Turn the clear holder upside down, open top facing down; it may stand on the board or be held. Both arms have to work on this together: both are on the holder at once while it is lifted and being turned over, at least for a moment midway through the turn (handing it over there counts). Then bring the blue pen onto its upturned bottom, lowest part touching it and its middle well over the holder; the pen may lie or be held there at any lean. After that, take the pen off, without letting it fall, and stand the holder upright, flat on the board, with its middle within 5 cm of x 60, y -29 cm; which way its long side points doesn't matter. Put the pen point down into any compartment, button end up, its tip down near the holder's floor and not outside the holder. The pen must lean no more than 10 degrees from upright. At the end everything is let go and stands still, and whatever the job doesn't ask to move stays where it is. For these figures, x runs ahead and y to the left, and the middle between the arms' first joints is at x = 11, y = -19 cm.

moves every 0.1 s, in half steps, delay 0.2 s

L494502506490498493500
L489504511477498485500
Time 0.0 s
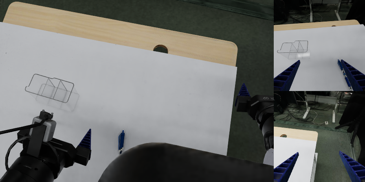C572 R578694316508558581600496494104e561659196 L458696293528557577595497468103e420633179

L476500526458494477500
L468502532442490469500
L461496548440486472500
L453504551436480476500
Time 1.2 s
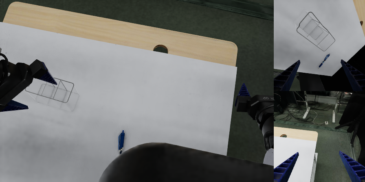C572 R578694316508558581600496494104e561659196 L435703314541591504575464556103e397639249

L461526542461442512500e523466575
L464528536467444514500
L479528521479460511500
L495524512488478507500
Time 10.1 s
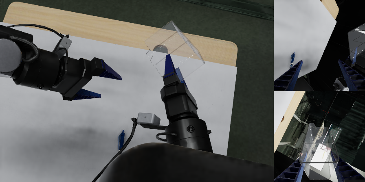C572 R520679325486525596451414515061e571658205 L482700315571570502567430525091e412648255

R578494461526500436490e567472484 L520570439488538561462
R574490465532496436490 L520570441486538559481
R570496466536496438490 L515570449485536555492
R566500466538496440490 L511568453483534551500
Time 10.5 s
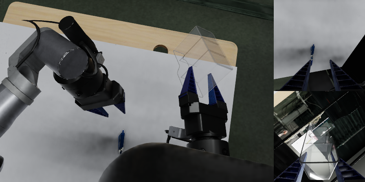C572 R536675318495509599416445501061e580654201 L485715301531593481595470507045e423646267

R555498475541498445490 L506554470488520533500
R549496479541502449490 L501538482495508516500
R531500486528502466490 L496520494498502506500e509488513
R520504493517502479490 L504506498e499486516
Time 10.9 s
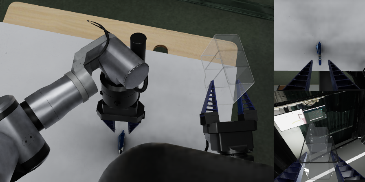C572 R549673311492481598402486489061e587650203 L487727293498595470599499490041e443644276

R508500498509502491490 L496500506
hold
hold
hold
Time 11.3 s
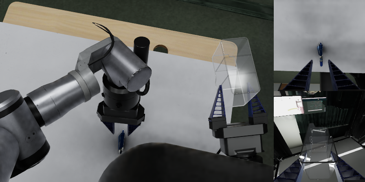C572 R552673310490472595401500490061e587651206 L487729292496595469599500489041e444643277

hold
L502508500
L502516496500496500500
L501532490
L499542488
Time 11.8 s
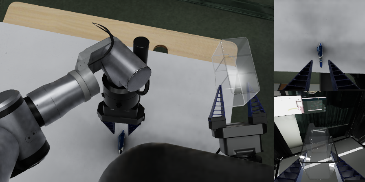C572 R552673310490471595401500490061e586651206 L487730292497595469599500490041e444643277

L499544484
L497542486
L497530488
L498518492
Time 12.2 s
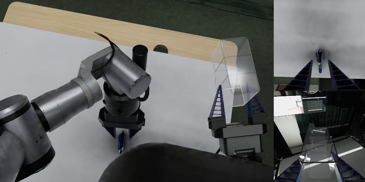C572 R552673310490471595401500490061e586651206 L488738290498595469600500491041e446644275

L500508496500500500460
L500504498500500500460
L500502500500500500474e496494508
L500500500500500500486e496494508
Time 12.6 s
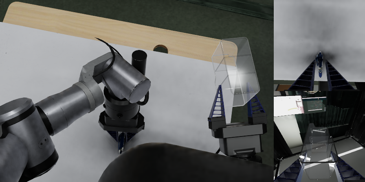C572 R552673310490471595401500490061e586651206 L487741289497595469600500491021e448645274

L498500502502502502486
L498500502502502502486
hold
hold
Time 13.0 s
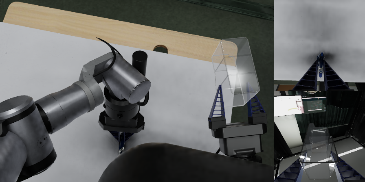C572 R552673310490471595401500490061e586651206 L487741289497595470600500491015e447645275

hold
hold
hold
L500478500
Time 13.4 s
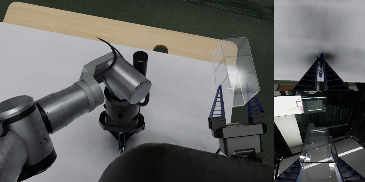C572 R552673310490471595401500490061e586651206 L487741289497595470600501491015e447644275

L500456500
L506414504500500494490
L514380505499502490490
L523368515504506470490
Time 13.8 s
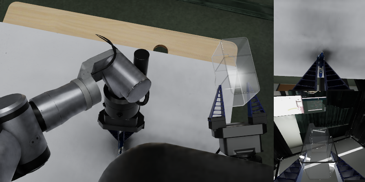C572 R552673310490471595401500490061e586651206 L487734289497595469600501491015e443644276

L533372516505510452490
L529384518510512439490
L535390518514512431490e400482474
L531394520518512431490e410488463
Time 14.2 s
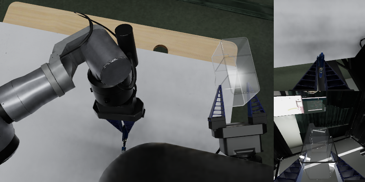C572 R552673310490471595401500490061e586651206 L492709291519594471596476486015e427640277

L533396522522510433490
L537396522526508434490
L538394524530508438490
L544390525533506444490
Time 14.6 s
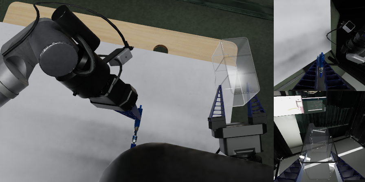C572 R552673310490471595401500490061e586651206 L500687294561576478571435471015e412639270

L548390527537506448490
L552388527541506451490
L554390529543504457490
L560390528548504465490
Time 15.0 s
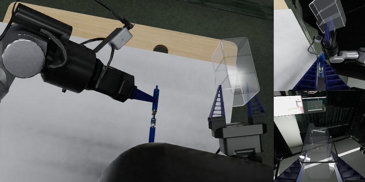C572 R552673310490471595401500490061e586651206 L510664299586550490539423449015e408642262

L564390528550504471490
L570392530555504479490
L574398532559504486490
L584410527564508498490
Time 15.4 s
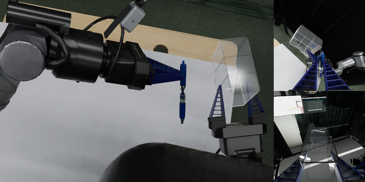C572 R552673310490471595401500490061e586651206 L523643305595530501520438424015e414644264

L588420525566510506490
L593442520561510508490
L598464522551510511490
L575490511529506508490
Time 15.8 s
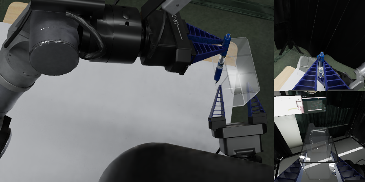C572 R552673310490471595401500490061e586651206 L539626312596527509515479403015e425640277

L549502507510502503490e545498511
L520510503
L506502502
hold
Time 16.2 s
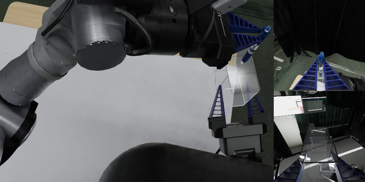C572 R552673310490471595401500490061e586651206 L553623314595529510512497401015e436635283

hold
L500508502
L500516502
L500524500
L500528500
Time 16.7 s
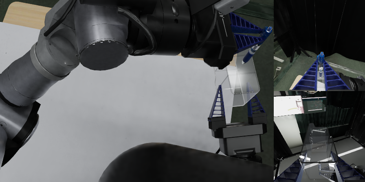C572 R552673310490471595401500490061e586651206 L553624314595529510512497401015e437636283

L500524502
L500520502
L500512500
L500512500
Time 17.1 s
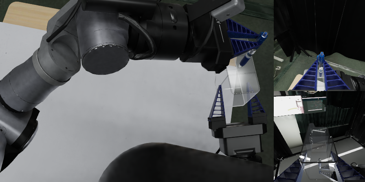C572 R552673310490471595401500490061e586651206 L553629314595529510512497401015e436638281

L500512498
L500510498
L500510498
L500510498
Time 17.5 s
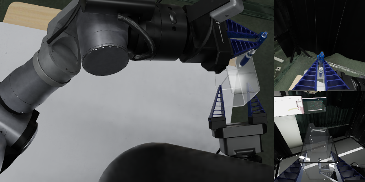C572 R552674310490472595401500490061e586651206 L553629314595528511512497401015e436638281

L500510498
L500508498
L498508500
L498508500
L498508500
L498508500
L498508500
L498508500
L498508500
L498496500
L498486500
R500506508499498510490 L498460500
R503514516497496520490 L498436500
R503524518493492545490 L477442491
R501530516490490567490 L455466481
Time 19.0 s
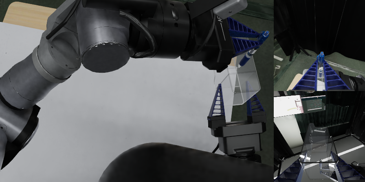C572 R552672311490470595401494488061e585652207 L553626314595531510512496401015e436637282

R495530514491488575490 L441490478502496498490
R495528514491486579490 L441492478504494498490
R495530514491486579490 L439502482504492498490
R493530514491484579490 L439506486504492498490
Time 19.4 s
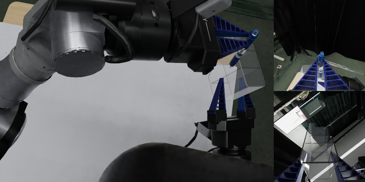C572 R552676314497471596417447481061e580654211 L544621310595530512513497401015e430636281

R491532513491484579490 L443518491504490498490
R491532513489482579490 L448524495504488498490
R487534513487482579490 L454536501504486500490
R489534513485482577490 L460540506504486500490
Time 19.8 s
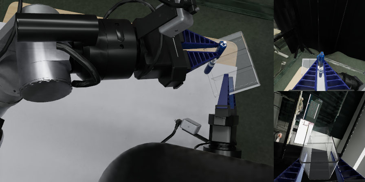C572 R551680318502475597465409477061e577656213 L532625307594530518519499402015e420640273

R489536511483480577490 L471546510504488500490
R489536511481480577490 L477552515504488500490
R489538509475482576490 L487556517502490498490
R487540509473482576490 L493556518502490498490
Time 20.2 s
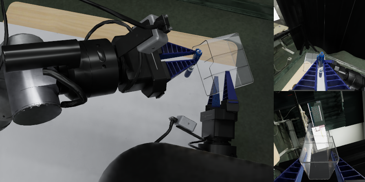C572 R548685321501485599525404486061e579655213 L525634309591530528529502404015e413645262

R488540507471486576490 L499558522502490500490
R490542507466488574490 L505556522502492500490
R490540507464490574490 L511554523502492500490
R490542507462492572490 L513554523502490500490
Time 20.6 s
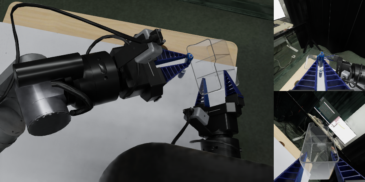C572 R546692323493503600574433507061e586651212 L524647313589529534535504406015e413650253

R488552507460496569490 L517554523502492498490
R489564509458498567490 L520554525500492498490
R488590507473500542490 L524552527500492500490
R496612506487500515490 L528548524502494500490
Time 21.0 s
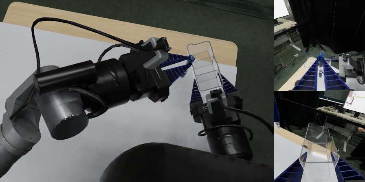C572 R543701325482523595596485522061e590648213 L527658317587528540540505409015e418653249

R498616494490500505490 L530546526502494500490
R509600491492502498490 L530548526
R506566494496500496490 L534544526502496498490
R502546492 L536544526
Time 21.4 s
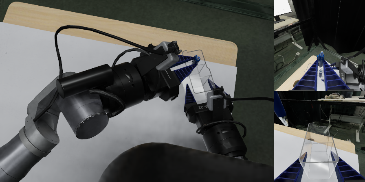C572 R541719327478528593597501523061e583652217 L533669322585529544544506410015e424656248

R506526494 L536540524
R504516492 L533536522
R502512494 L525522516
R502512494 L517512511
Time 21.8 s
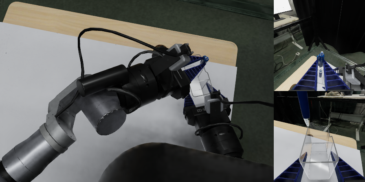C572 R541725327478529593597500523061e580653221 L539679326585528545545506411015e431657250

R502512494 L507500510
R502510492 L502496506
R502508494 L500492506
R502506496 L500492504
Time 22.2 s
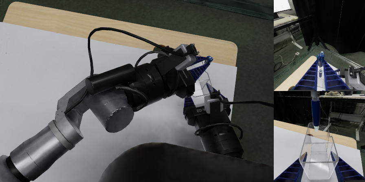C572 R541725327478529593597500523061e580653221 L542682328585528545545506411015e433657252

R502504498 L500492504
R502504498 L500494506
L500494504
L500496504
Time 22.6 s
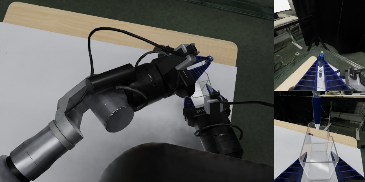C572 R541726326478529593597500523061e580653221 L542682328585528545545506411015e433657253

hold
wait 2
R500500500500500498490
R500498500500500496490
R500498500500502498531 L500506500500498500490
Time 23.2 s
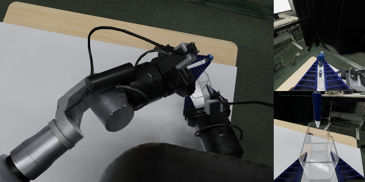C572 R541726326478530593597500523061e580653221 L542681328585528545546506411015e434657253

R498498500500500500531 L502514500
R501494490500500498522 L504534500498496500490
R505490480 L506548500
R511482457 L508560500e501492520
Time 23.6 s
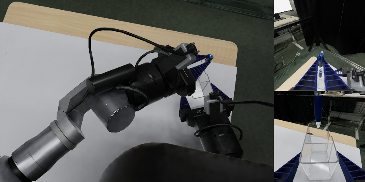C572 R541726326479530593597499523089e580653219 L543683329584527547547506412015e434657253

R515474443 L508568502498498500490e502488530
R514474439 L508572500
R513472445 L508574498
R510478461 L506566502
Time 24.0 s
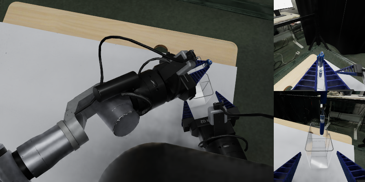C572 R543722317479530593597498523091e585652211 L544694330583527548549504413015e436656256

R507486476 L506560500
R503494490 L504542498
R504498498 L500528498
R504498500 L500514500
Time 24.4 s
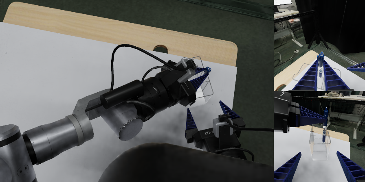C572 R544719310479530593597498523091e589650204 L546705330583527548549504413015e439652264

R504498500 L502506498
R504500500
R504500500
hold
